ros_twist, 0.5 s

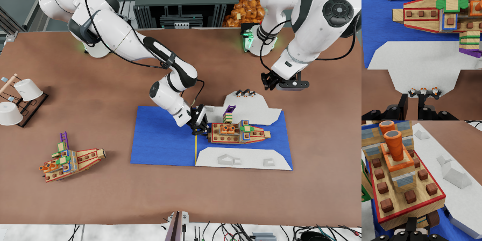R 584 154 90, 30 69 -66, 91 -41 -2, 0. L 449 391 284, -1 0 -100, -5 -100 0, 18. Camera 826 30 936, -33 -2 -94, 0 100 -2

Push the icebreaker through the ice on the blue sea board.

right_twist: {linear: {x: 0.002, y: 0.084, z: -0.002}, angular: {x: 0.09, y: -0.05, z: -0.08}}
right_gripper: {position: 0.000}
left_twist: {linear: {x: 0.000, y: 0.000, z: 0.000}, angular: {x: 0.00, y: 0.00, z: 0.00}}
left_gripper: {position: 0.018}
